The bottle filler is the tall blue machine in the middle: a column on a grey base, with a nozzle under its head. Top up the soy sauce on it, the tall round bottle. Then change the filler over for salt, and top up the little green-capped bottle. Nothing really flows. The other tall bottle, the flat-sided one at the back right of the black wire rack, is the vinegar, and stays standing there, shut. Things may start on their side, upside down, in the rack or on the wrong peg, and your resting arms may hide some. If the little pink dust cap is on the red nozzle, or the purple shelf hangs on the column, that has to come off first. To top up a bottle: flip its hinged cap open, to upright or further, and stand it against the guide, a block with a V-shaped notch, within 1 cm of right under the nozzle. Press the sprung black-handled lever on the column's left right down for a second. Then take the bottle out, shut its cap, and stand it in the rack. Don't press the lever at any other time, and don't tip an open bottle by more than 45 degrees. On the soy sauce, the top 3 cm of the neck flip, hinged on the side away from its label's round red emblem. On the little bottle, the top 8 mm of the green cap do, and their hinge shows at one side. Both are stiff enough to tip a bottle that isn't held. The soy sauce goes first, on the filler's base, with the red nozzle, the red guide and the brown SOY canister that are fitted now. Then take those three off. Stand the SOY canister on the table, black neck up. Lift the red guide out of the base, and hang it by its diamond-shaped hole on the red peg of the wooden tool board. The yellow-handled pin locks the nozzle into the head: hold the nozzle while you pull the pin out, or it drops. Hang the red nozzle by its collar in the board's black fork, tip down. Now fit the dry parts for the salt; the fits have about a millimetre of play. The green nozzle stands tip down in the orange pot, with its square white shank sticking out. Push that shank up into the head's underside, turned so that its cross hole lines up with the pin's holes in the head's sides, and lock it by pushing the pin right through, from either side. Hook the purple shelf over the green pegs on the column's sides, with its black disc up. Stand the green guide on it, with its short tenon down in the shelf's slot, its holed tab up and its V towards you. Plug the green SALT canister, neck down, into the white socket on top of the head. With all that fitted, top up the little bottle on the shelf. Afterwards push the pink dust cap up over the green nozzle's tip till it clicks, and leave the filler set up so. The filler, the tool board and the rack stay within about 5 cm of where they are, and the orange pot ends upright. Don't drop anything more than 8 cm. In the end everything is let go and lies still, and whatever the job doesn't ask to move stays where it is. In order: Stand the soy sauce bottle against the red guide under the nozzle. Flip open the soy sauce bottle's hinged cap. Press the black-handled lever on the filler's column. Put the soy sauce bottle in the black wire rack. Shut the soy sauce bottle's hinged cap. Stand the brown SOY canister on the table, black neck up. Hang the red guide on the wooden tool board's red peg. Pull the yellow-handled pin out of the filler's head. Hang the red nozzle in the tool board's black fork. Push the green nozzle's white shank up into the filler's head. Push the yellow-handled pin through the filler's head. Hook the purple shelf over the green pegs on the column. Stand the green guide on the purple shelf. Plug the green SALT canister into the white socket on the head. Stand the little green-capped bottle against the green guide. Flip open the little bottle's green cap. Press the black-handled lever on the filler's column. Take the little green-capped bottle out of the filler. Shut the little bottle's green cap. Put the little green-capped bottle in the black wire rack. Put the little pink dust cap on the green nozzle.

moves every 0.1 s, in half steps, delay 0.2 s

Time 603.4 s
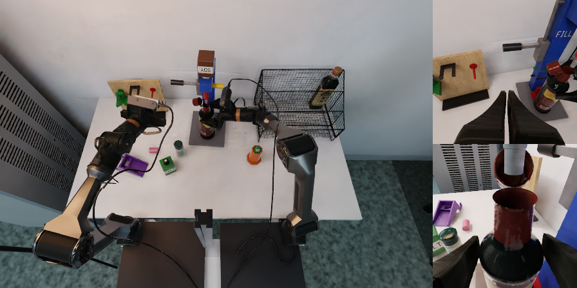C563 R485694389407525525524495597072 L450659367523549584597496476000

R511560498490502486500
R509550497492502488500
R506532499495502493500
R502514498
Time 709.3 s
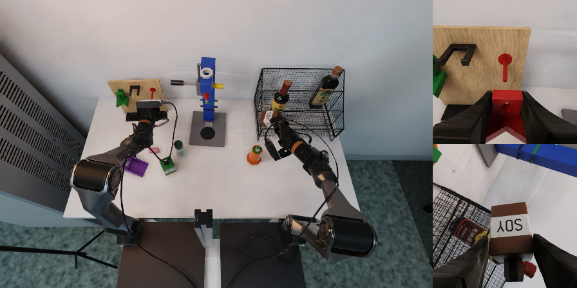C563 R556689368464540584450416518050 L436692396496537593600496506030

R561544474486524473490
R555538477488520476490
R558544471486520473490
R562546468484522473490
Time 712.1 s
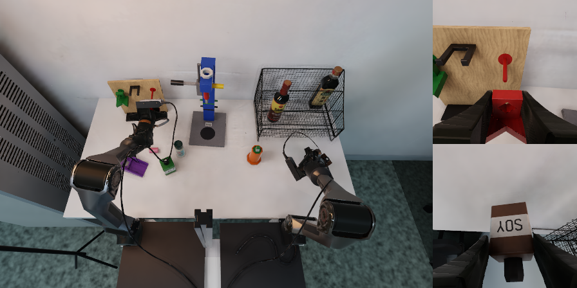C563 R607721341548580534457488589050 L436692396496537593600496506030

R511504494487502492490
R509502495489502492490
R509500495491500492490
R509500495491500492490
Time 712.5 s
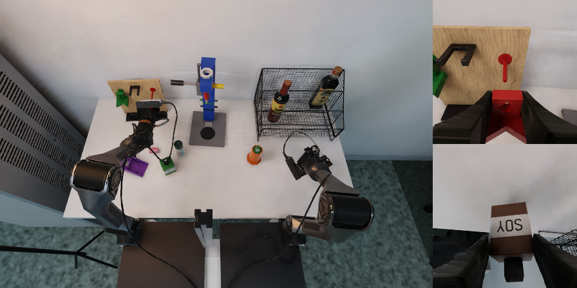C563 R608722340551581529459492591050 L436692396496537593600496506030

R509500495493498495490
R507500497495498495490
R504500499497498495490
R504500499
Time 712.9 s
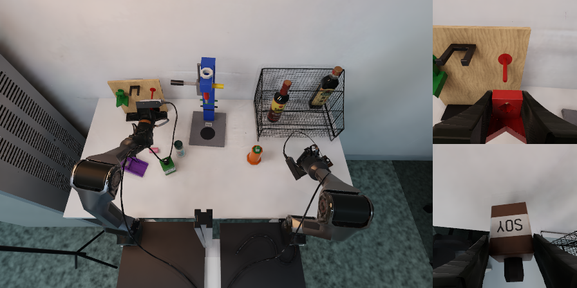C563 R608722340552581527460495591050 L436692396496537593600496506030

hold
hold
hold
hold
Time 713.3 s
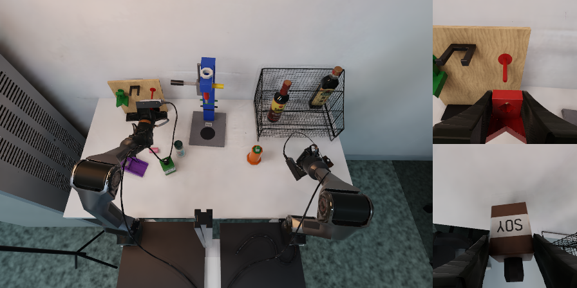C563 R609722340553581527459497591050 L436692396496537593600496506030

hold
R500514500
R500524500
R498530500
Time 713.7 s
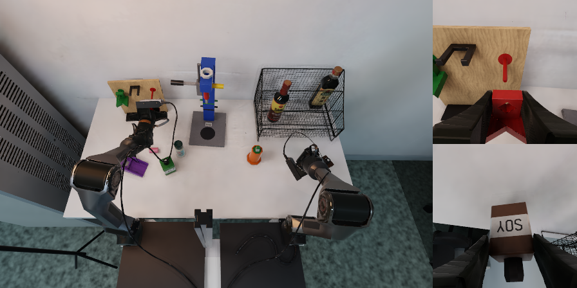C563 R609722340553580527459497591050 L436692396496537593600496506030

R494526497
R494526497
R495524495
R495526495
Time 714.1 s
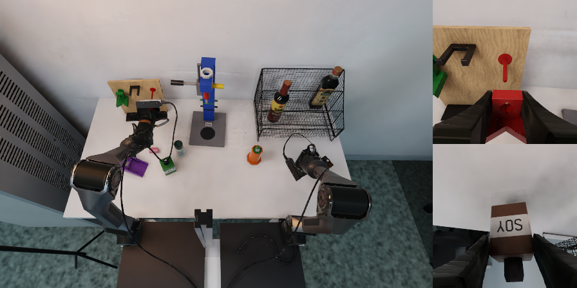C563 R610725340554579527459497591050 L436692396496537593600496506030

R495522495
R493522493
R493522493
R495520493
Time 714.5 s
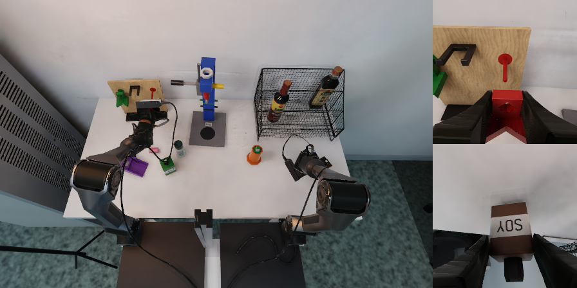C563 R610728341554579527459497591050 L436692396496537593600496506030

R495514493
R493510493
R495510491
R495510491497500504530
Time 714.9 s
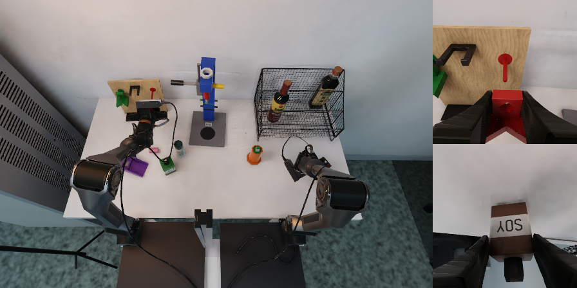C563 R610729341554579528459497591050 L436692396496537593600496506030

R495510491497500504530
R495508493497500504521
R495508493
R495506495
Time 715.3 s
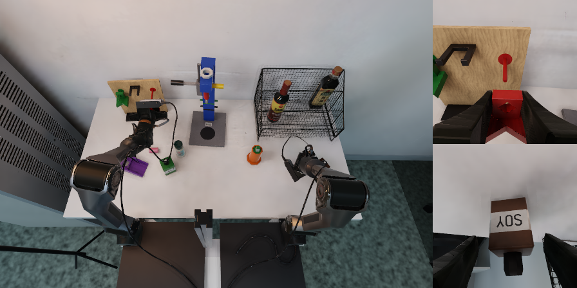C563 R609729341554580528459497591079 L436692396496537593600496506030

R497506495
R498504498
R498502498
hold
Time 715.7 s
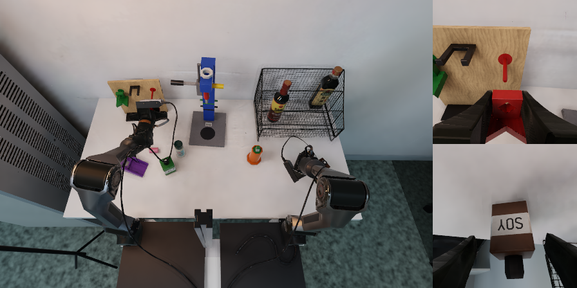C563 R609730340553580527459496591080 L436692396496537593600496506030

hold
hold
hold
L497502508500500498490
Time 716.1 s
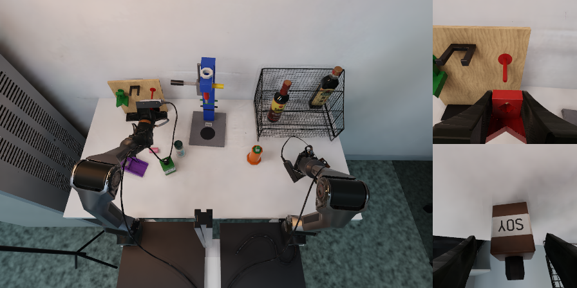C563 R609730340553581527459496591080 L436692396496537593600496506030

L493502515
L496502513
L498502514
L500502514
L497502516
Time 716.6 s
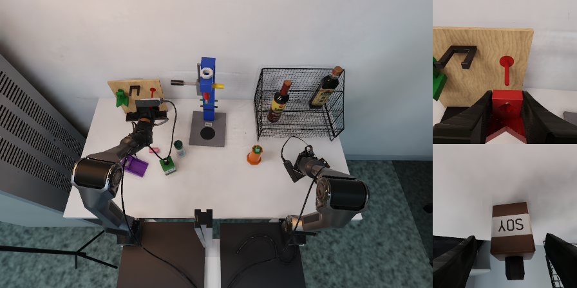C563 R609730340553581527459496591080 L436692398496537593600495506030

L497502516
L497502516
L500502510
L501502506
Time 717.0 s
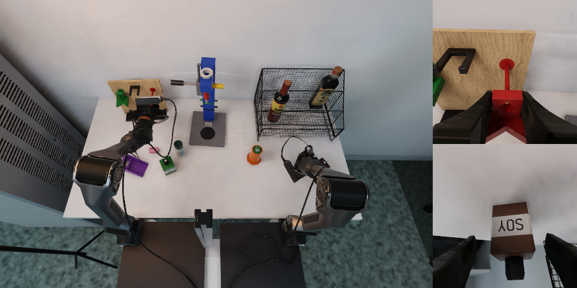C563 R609730340553581527459496591080 L435693400496537593600495506030

hold
hold
hold
hold
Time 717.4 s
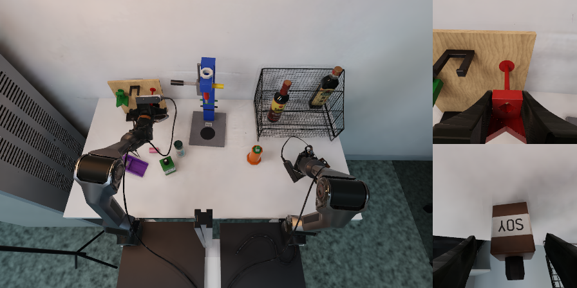C563 R609730340553581527459496591080 L435693401497537593600495506030

L499502506498498498490
L498502510
L498502514499498496490
L497502516
L497502516
L497502518
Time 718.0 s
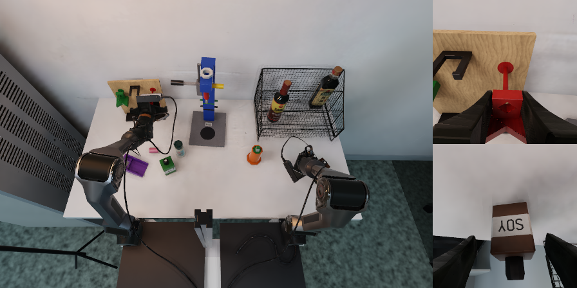C563 R609730340553581527459496591080 L435693403497538593600494506030

L498502512
L498502512
L498502514
L498502514
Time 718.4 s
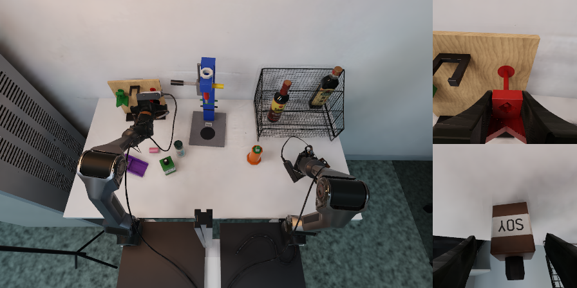C563 R609730340553581527459496591080 L435693406497538593600494506030

L498500514
L498500514
L498500512
L498500514
